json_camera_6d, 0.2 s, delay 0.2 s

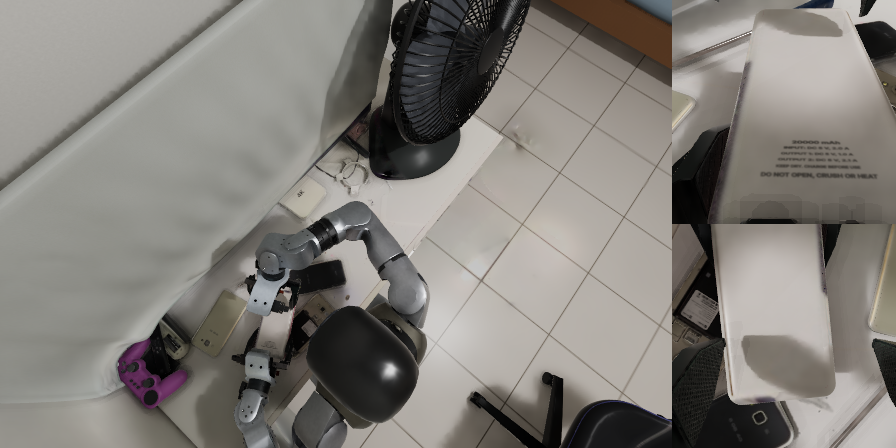R -144 180 771, -14 74 66, -97 -25 7, 82. L -145 259 790, 16 -74 66, 99 13 -10, 74. Camera 884, 0 -28 -96
{"right": {"position": [-0.144, 0.180, 0.771], "rotation": [-0.220, 0.628, -0.746, -0.965, -0.251, 0.074], "gripper": 0.082}, "left": {"position": [-0.145, 0.259, 0.790], "rotation": [0.018, -0.664, -0.748, 0.986, 0.135, -0.096], "gripper": 0.074}}

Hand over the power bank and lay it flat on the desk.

{"right": {"position": [-0.139, 0.167, 0.787], "rotation": [-0.358, 0.525, -0.772, -0.897, -0.423, 0.127], "gripper": 0.078}, "left": {"position": [-0.185, 0.308, 0.774], "rotation": [-0.080, -0.643, -0.762, 0.987, -0.157, 0.029], "gripper": 0.062}}
